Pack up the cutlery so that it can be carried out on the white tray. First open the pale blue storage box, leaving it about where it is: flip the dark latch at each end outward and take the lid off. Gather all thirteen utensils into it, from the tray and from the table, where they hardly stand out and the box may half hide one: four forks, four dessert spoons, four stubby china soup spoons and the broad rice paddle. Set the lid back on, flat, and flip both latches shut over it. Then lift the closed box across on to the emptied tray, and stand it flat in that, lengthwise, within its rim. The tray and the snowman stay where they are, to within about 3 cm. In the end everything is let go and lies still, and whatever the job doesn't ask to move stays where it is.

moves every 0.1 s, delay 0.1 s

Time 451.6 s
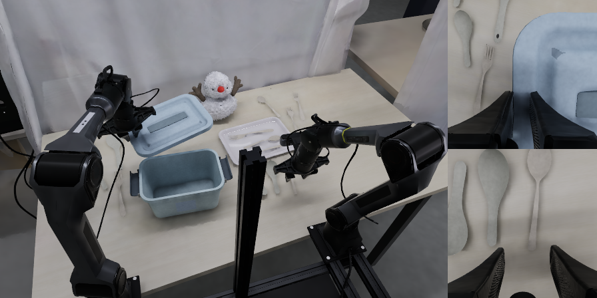C546 R554695404497598522598499519044 L430659417487595529584494554017

R503504501501504501500 L471543564499495499490
R502503501 L477562550496499499490
R502503500 L488578526493504500490
R503503500 L496585511493508501490
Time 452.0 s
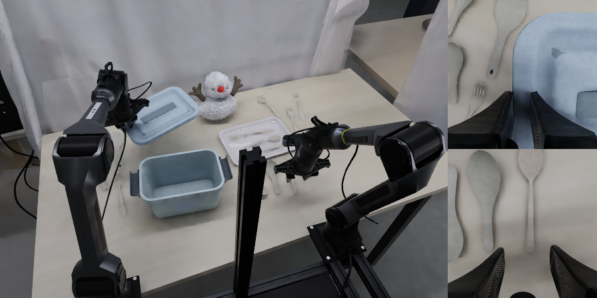C546 R555696404497597523599500515044 L420673435485595527579495561017

R502502500 L501578502495508501490
L502571498496508500490
L502554499497506500490
L502540500498504500490
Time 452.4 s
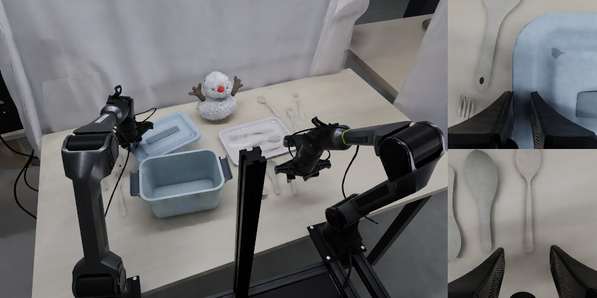C546 R555697404497597523599500514044 L419696436486597522583499556017

L501527500
L501520500
L501514499
L501511498
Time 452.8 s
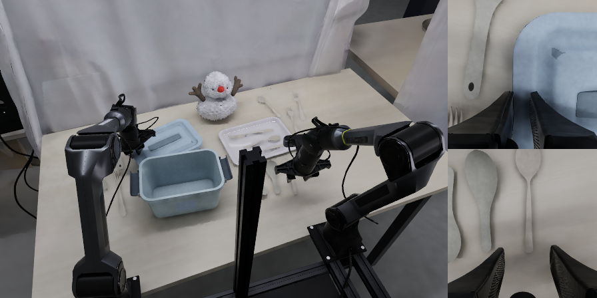C546 R555697404497597523599500514044 L420703437487597522584499555017

L500510498499501500520
L500510497499501500520
L500509497499501500516
L500509496
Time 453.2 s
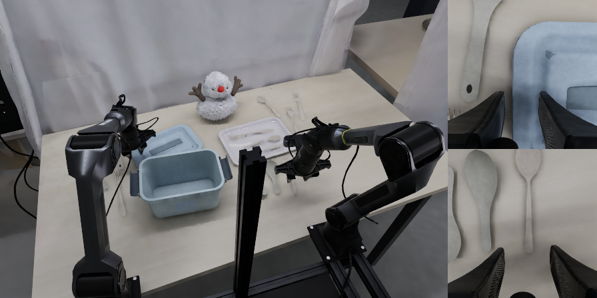C546 R555697404497597523599500514044 L420703437487597523584498554035

L500508496
L500506497
L500505498
L500503499
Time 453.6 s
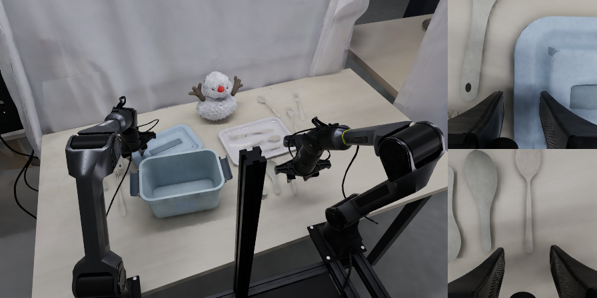C546 R555697404497597523599500514044 L420705436487597522584499554036

hold
L500493500
L500486500
L499475496497505498500
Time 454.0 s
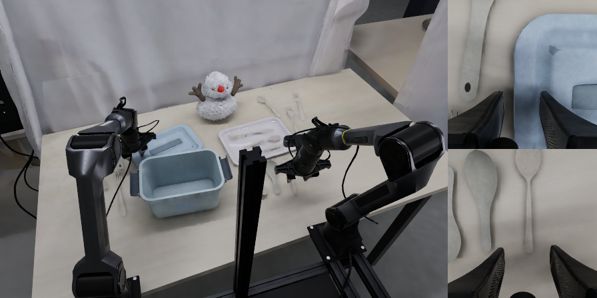C546 R555697404497597523599500514044 L420705436487597521584499554036

L497464492494510497500
L490462475494511496500
L482468458494510496500
L479480450494510496500
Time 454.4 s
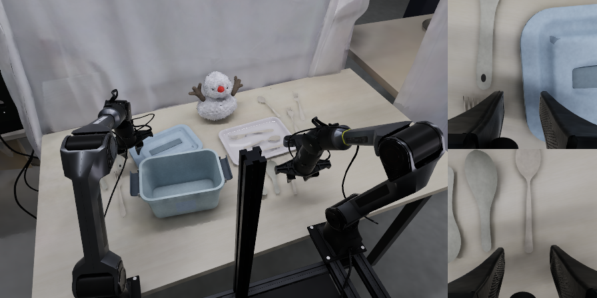C546 R555697404497597523599500514044 L418697431491598516589500545036

L480489449493510496500
L486497461491512496511
L492501471490514496511
L497501484493510497506
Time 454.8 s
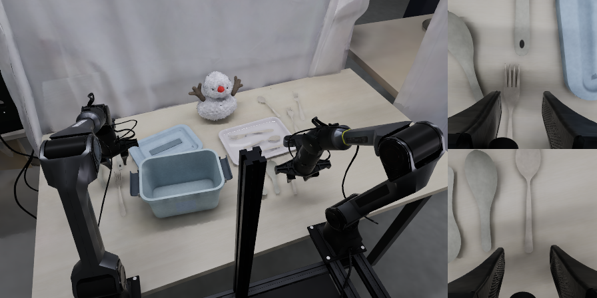C546 R555697404497597523599500514044 L410695417496599510594500534043

L501499491495506498500
L503499496498502498500
L503499497
L503498498
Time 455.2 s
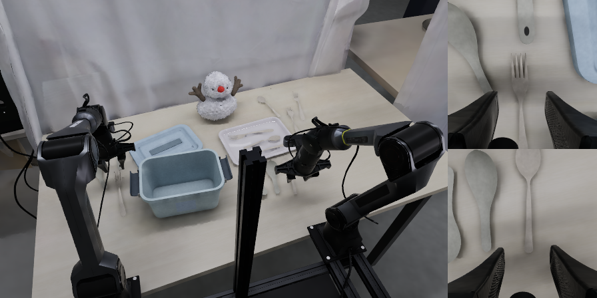C546 R555697404497597523599500514044 L409695415498600506596501527046

L503498499
L502499499
L501499499
hold
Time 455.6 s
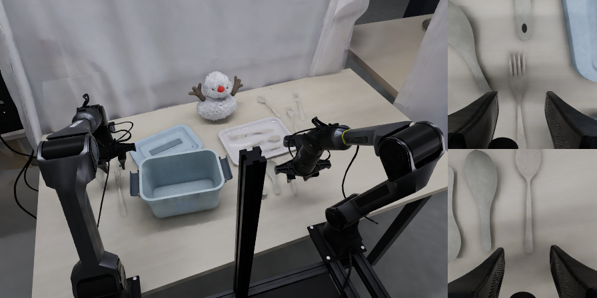C546 R555697404497597523599500514044 L410695414499600505596500527046

hold
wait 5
R501513501 L499513500500498500500
R502526502 L498527499500496500500
R502533503 L498538498500496500500
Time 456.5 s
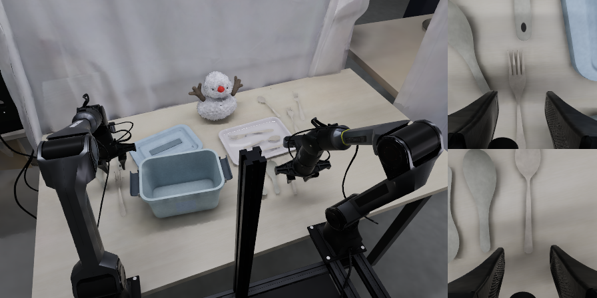C546 R556699404497597522599499514044 L410696414499600504596499527046

R500532504 L499543498500496500500
R499524504 L499535499500497500500
R498518504 L499527500
R499512503 L499519500
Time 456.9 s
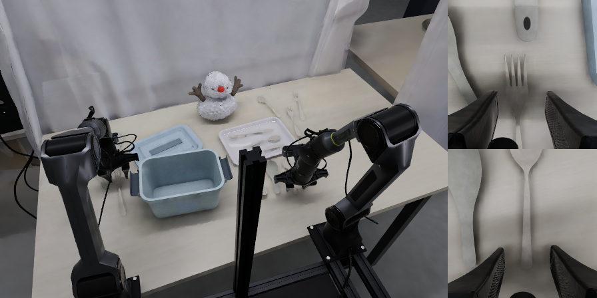C546 R556709405498597522599499514044 L410707413499600504596499529046

R499509502 L499515499
R499505501 L499510499
R500502500 L499507498
R500502499 L499506498
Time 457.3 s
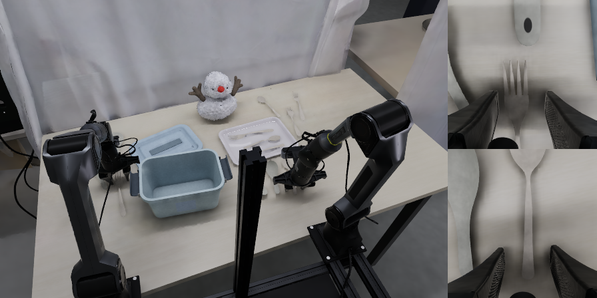C546 R556711406497597524599499514044 L410710414499600504596499529046

R500502499 L499506498
R500502498499500500460 L500505498500498500460
R500502498499500500460 L500504498500498500460
R500500498499500500470 L500503499500499500468
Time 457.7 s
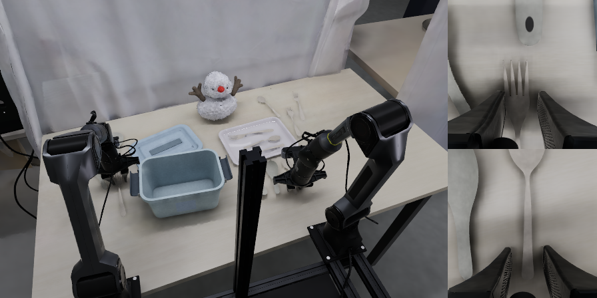C546 R556711406497597524599499514020 L410710414499600505595499530028

R501500498499501500490 L500502499499500500478
R501501498499501500491 L500502499499500500478
R501501498499501499491 L501502499499500500478
R501500498499501499491 L500502499
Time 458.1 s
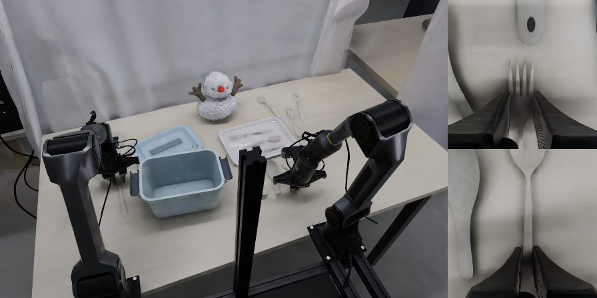C546 R556711406497597524599500514010 L410710414499600505595499530023

R501500498 L500502499
R501501498
hold
hold
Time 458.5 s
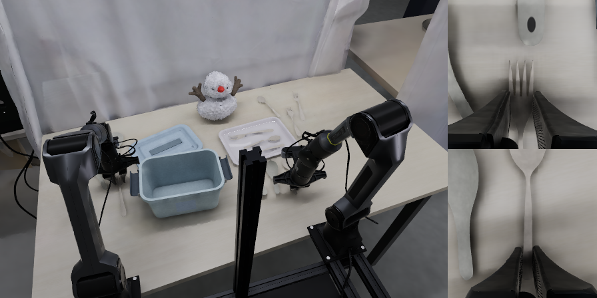C546 R556711406497597524599500513010 L410711414499600505595499531023

hold
hold
hold
hold
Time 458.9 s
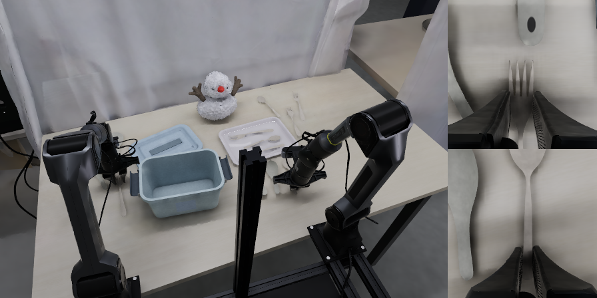C546 R556711406497597524599500513010 L410711414499600505595499531023

R503485499
R506469499500499500491
R492453500503490501491
R475444503507483503491
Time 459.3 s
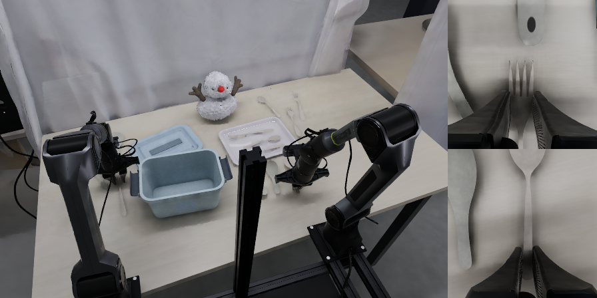C546 R557706405499598522599498515010 L410711414499600505595499531023

R456440503508477504491
R444438503508473504491
R437440500505472504491
R434442497504471504491
